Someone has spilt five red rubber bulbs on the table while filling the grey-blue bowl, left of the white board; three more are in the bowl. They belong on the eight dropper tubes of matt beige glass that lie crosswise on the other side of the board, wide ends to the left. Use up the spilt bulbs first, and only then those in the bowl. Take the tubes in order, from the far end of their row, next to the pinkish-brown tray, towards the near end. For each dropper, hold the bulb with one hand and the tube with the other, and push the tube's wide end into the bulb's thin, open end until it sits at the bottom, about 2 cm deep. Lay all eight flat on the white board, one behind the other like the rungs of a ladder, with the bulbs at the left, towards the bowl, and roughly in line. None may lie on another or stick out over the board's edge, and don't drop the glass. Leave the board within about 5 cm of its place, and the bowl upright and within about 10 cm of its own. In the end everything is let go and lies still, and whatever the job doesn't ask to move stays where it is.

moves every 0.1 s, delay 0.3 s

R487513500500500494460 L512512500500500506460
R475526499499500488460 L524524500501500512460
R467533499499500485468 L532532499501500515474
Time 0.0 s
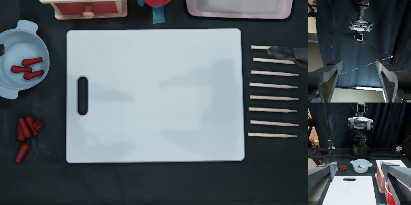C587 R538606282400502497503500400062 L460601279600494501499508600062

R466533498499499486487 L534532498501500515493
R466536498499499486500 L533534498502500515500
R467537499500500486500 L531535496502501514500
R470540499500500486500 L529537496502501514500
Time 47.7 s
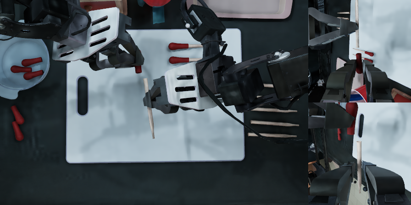C587 R502642258431572491429430490005 L498641274570571492429570492009

R496496500 L502499504
R497497500 L502499503
hold
hold
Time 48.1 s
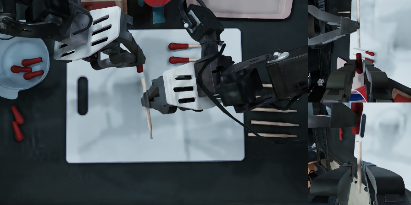C587 R501641258430571491430430490005 L499641274571570492429570492009

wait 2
R500501502 L499501500
R501501504500501499495 L498502499500501501492
R501502508
R501502509500502499495 L498501500
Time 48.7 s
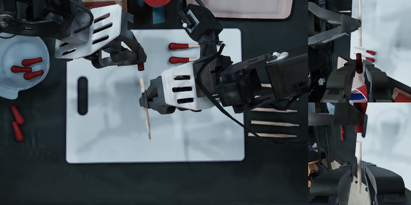C587 R500641258430571491430429490005 L499641275571570493429570492009

R499500512500503500495
R500501513501503499495 L499502500
R500502516501504499495 L499502496
R500502519501505499495 L498502492500502501492
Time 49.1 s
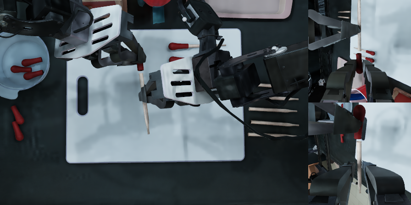C587 R500641260430571492430430491005 L499641275570571492429570493009

R501502521501505498495 L497503485500503502492
R501503525501505498495 L496502479499505502492
R500502527501506498495 L496502475499506501492
R501503530501507498495 L496502471499507501492
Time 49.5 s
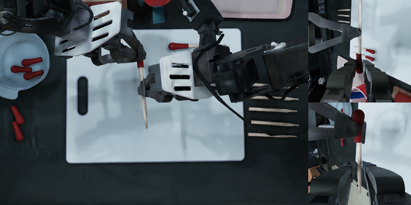C587 R500641263430571494429430493005 L499641276570571493429570492009

R500502532501507499495 L496502472499506501492
R500503534501507499495 L496502472499506501492
R501503529502506499495 L497502475499505501492
R502503518502504498495 L497500479498504501492
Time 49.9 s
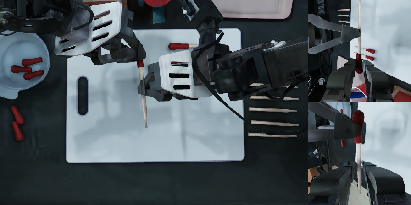C587 R500641263430571493429430494005 L499641276570571493429570493009

R502502506501501499495 L499500489499502500492
R501500498500499500495 L500499496499500500492
R501500498 L500499496
R501501499 L500500496
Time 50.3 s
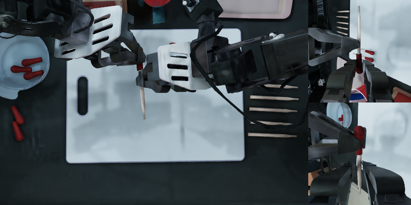C587 R499641266430571496429430495005 L499641275570571493428570494009

R501501500 L500499496
L500499496
L500499495
L500499495
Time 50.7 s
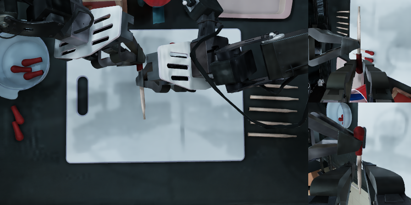C587 R499641266430571495429430496005 L499641275570571492428569493009

L500499495
L500500496
L500499497
L500499497
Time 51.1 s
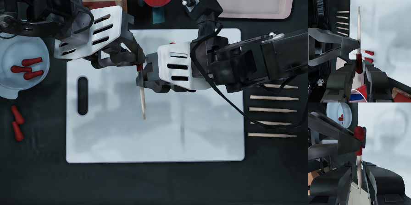C587 R499641266430571495429430495005 L499641275570571492428569493009

L500498497
L500500497
L500500498
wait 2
R500500500 L500500499500500500516
R501500499 L500500499500500500516
R510509499505495496495 L491491501501501497516
R519517498510490493495 L482482508503501496506
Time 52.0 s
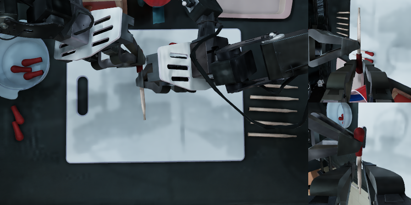C587 R499641266430571495429430495005 L499641274570571492428569493011

R529524501520478488495 L463480507516514495500
R534523502527467485495 L447487507528526497500
R535522504528461483495 L443496504535534499500
R533521507527460482495 L445504502537537501500
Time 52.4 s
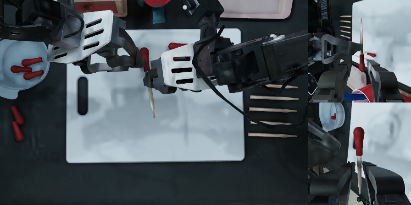C587 R504646267435576497426436480005 L495637272572569491431572500027

R531521509523458481495 L449511500537539503500
R530522509520457479495 L452514499536539503500
R527528509515459478495 L455516499535540504500
R523529507511461478495 L456518499534541504500
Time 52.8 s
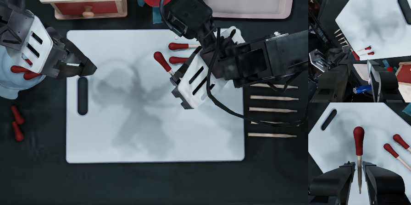C587 R517656271456590500446474420005 L475634271568572489449557564028

R514526504505469482495 L457519499533542504500
R507524501502477485495 L457521498532542504500
R501519498500488490495 L458523497530543505500
R498516497499495494495 L459524497530544505500
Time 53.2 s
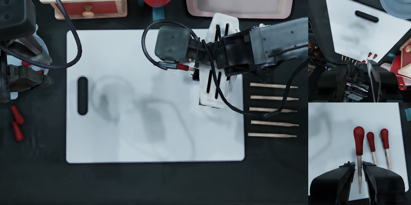C587 R527667276481598501491499400005 L460637268560579488494519598028

R496511496499499497495 L459526496528544506500
R495508497499500498495 L459529496527545507500
R495506496 L466536494525544513500
R496505496499501499495 L473542493525542519500
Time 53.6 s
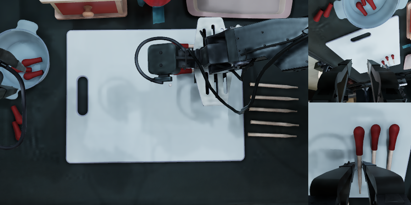C587 R528673276491600500503501400005 L448642265551585488544487589028

R496503496 L491540495518526521500
R495501496500501500495 L505535497512510520500
R496500496 L510520501506500512500
R495499496 L505510503503498505500
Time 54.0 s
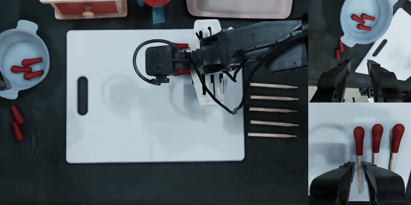C587 R528676276494600500503501400005 L438653261531595491586476545028

R496499496 L501504504
R495499495 L500503504
R495498495 L500503504
R497499496 L500503504
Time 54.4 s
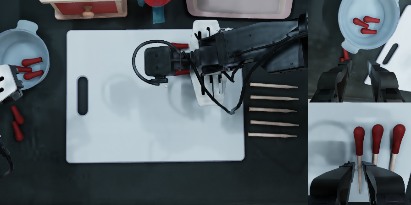C587 R528676276495600501503501400005 L440659260518598497591485539028

R498499497 L500502503
R499499498 L500502503
L500501503
L500501502
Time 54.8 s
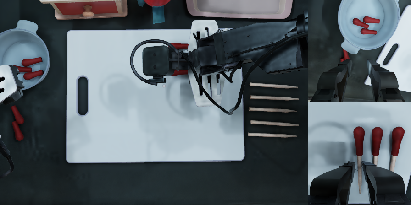C587 R527676276495600501502501400005 L440659260518598497591485538028

hold
hold
hold
R500500499500499500514
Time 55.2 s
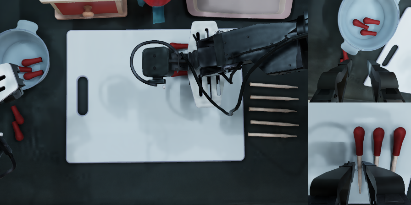C587 R527676276494600500502501400005 L440659261517598498591485540028

R500500500500500500510
R500488500499500503506
R500476500499500507500
R518464500499501510500
R537460501498503511500
R554467500497504511500
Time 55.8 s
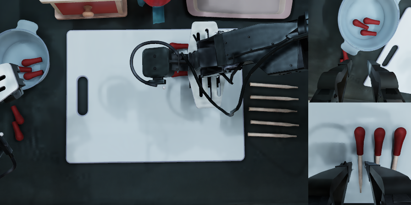C587 R527674275493600500502500400015 L440659261517598498591485540028

R564475499496505510500
R570486499496505511500
R572493498495505513500
R561509496496503508500
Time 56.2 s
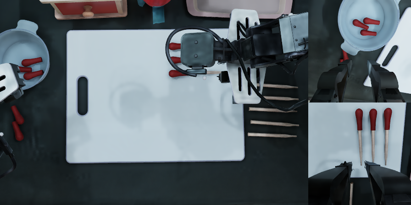C587 R540661276480598497499497400015 L440659261517598498591485540028

R549522495497501501500
R522528496499500491500
R500527497501499484500
R495520499501500487500
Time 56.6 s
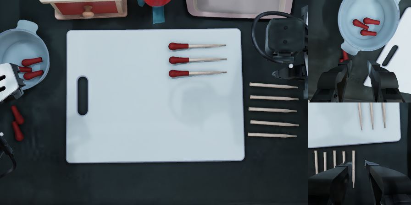C587 R562658275466594493494490401015 L440659261517598498591485540028

R496509500501500494500
R499504500
R500503500
R500503500
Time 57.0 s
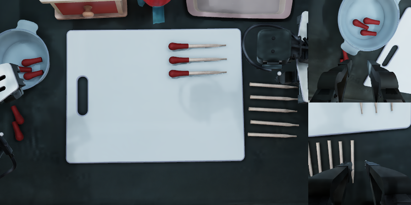C587 R564665274478597493493492401015 L440659261517598498591485540028

R499502501
hold
hold
hold
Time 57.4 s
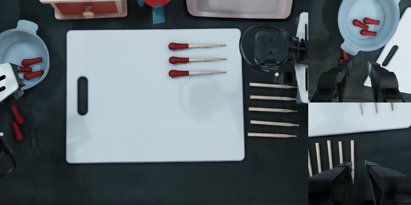C587 R564666274479598493493492401015 L440659261517598498591485540028

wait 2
R501504492500500499500 L497495487497504497500
R501509483501499497500 L493491473494509494500
R502514483502499495500 L490506471494507498500
R502517488503499493500 L487524476496502505500
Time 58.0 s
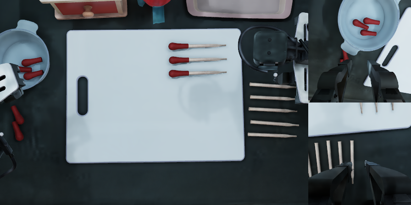C587 R564667274480598494492492401015 L440659261518598497591485540028

R501517495503500492500 L490535490499497510500
R501516498502500492500 L492537499502495513500
R500513499501500493500 L495531502504496512500
R501511500501500494500 L497526503505497511500
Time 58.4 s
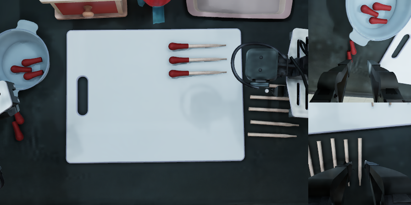C587 R565671269487599496493495400015 L437663253517598491592487536028

R501509500501500495500 L500518500504499508500
R501507500501499496500 L503512498502500505500
R502506500501500497500 L504508498501500503500
R502505501501500497500 L504505498501500502500
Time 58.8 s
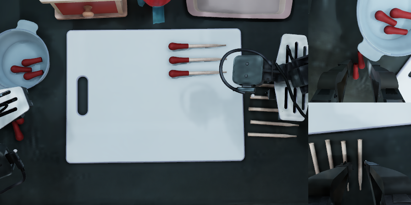C587 R565676269495600499492498400015 L434674254502600496592500539028

R501503500 L503504498
R502502500 L503503498501500501500
R502501500500500499491 L504501498500500501481
R501501500500500499491 L504499498500500500481
